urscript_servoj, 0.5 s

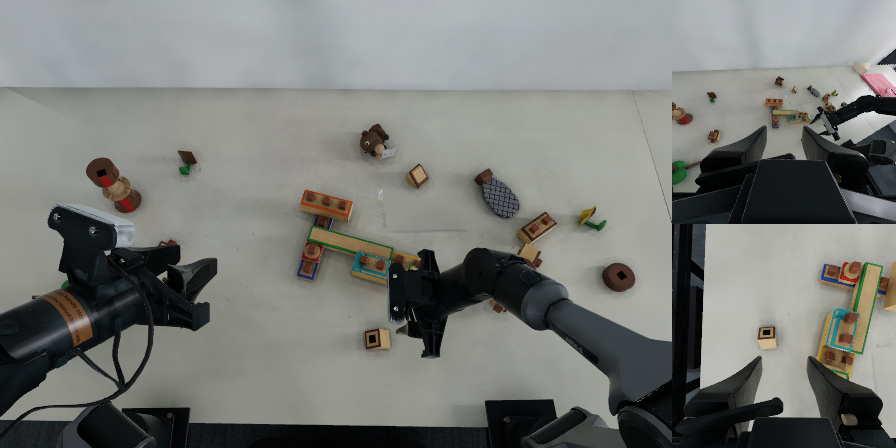R joints 28 87 -38 36 39 -88, 195 -105 82, 0 39 -92, 100 -4 -1, 55. L joints -36 44 -62 -2 62 -17, 175 164 366, 61 -45 -65, -39 -89 25, 44. Camera 2 2 849, 42 1 -91, 1 -100 0
servoj([0.4849, 1.5159, -0.6565, 0.6285, 0.6817, -1.5302]) # right
rq_move(114) # right
servoj([-0.6216, 0.7728, -1.0886, -0.0388, 1.0831, -0.2994]) # left
rq_move(142) # left

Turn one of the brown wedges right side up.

servoj([0.6553, 1.5532, -0.6019, 0.6791, 0.5757, -1.5465]) # right
rq_move(112) # right
rq_move(140) # left
